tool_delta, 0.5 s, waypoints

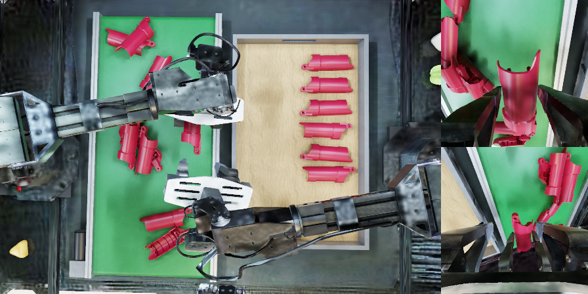R -57 699 -17, -23 88 40, -94 -31 13, 58. L -77 740 79, -28 96 -6, 96 28 -5, 36. Camera 885, -3 100 3, 100 3 0

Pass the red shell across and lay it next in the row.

R482508504498500502501 L476510495505501506464
